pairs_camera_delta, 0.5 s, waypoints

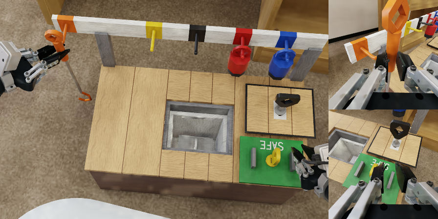R 280 83 873, -17 -41 89, 97 -22 8, 20. L -213 -125 881, 74 -46 50, 64 71 -30, 17. Camera 1184, 0 -39 -92

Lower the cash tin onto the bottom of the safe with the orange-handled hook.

R: position x=+8 y=+29 z=+18 rotation rx=-3.7 ry=+7.1 rz=+17.4 grip=-1 | L: position x=-5 y=+16 z=+78 rotation rx=-1.0 ry=-1.1 rz=+0.7 grip=-17
